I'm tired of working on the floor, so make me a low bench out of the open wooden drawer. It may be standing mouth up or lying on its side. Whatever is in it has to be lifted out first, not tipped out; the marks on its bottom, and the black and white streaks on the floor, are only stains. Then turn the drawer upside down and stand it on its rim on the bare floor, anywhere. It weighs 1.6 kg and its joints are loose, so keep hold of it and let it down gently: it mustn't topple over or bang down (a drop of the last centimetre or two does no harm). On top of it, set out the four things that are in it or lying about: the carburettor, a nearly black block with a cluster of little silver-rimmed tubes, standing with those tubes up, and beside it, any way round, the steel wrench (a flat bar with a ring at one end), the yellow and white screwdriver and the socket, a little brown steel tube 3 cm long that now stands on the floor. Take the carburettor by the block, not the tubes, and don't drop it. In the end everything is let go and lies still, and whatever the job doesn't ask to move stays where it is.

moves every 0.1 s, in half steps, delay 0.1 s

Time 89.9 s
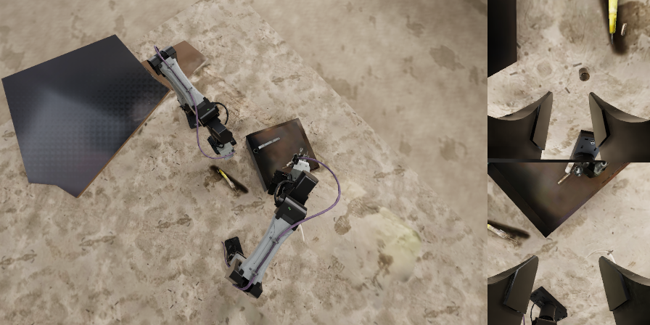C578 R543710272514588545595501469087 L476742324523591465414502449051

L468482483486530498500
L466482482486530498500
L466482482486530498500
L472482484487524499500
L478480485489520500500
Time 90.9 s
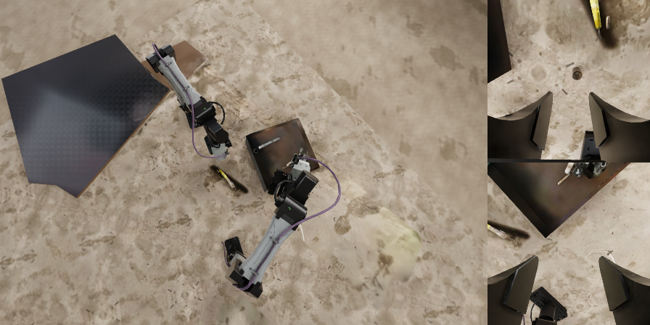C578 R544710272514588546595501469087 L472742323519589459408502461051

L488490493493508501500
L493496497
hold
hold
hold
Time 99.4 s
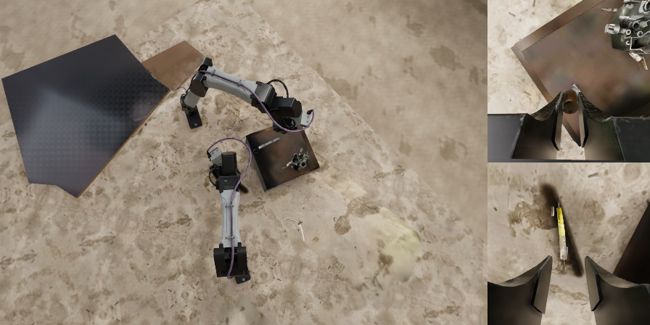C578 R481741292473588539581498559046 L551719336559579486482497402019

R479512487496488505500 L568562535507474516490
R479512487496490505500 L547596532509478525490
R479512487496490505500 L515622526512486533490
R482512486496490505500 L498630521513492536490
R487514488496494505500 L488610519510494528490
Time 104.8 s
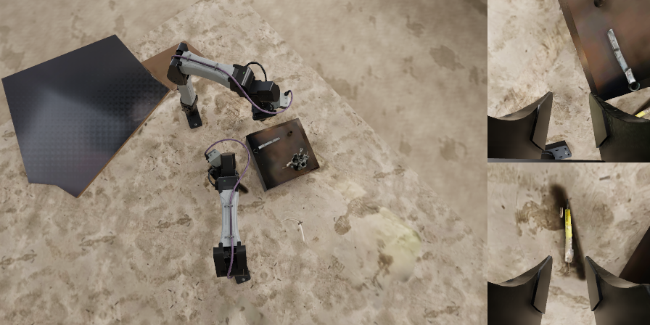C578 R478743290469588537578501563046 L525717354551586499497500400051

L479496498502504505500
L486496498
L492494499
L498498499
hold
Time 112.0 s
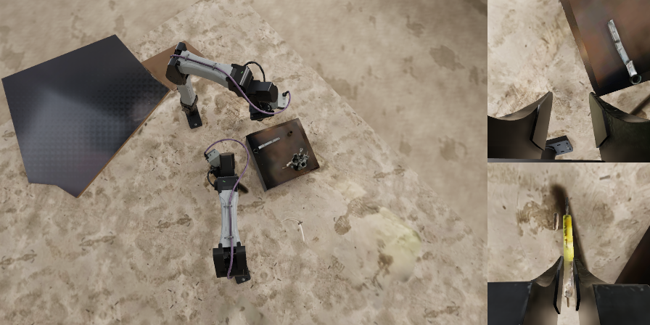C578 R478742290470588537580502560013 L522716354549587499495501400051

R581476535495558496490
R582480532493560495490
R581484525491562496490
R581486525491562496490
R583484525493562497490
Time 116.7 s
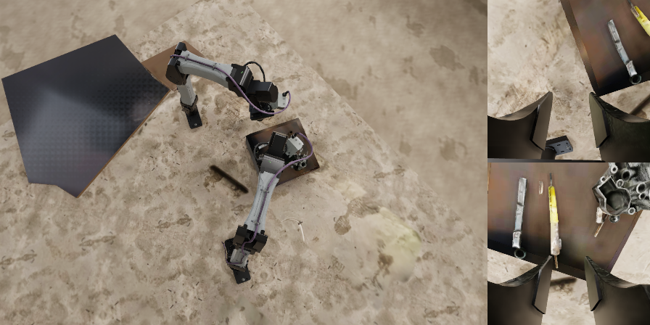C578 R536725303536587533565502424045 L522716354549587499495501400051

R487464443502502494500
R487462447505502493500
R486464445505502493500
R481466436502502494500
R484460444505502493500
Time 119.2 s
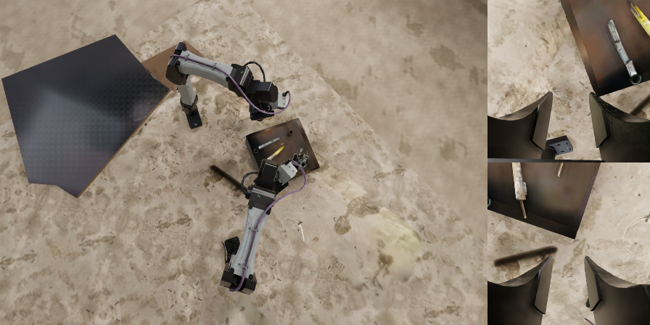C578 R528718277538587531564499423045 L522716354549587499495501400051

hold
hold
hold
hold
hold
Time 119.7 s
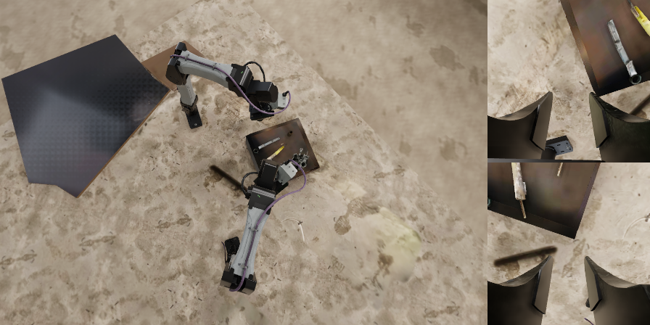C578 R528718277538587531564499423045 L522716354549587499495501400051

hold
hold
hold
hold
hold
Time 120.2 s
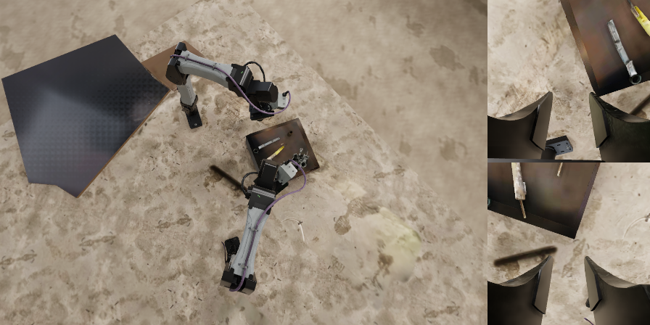C578 R528718277538587531564499423045 L522716354549587499495501400051

hold
hold
hold
hold
hold
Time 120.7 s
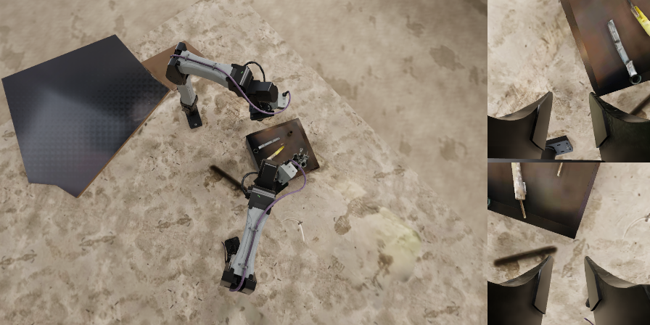C578 R528718277538587531564499423045 L522716354549587499495501400051

done
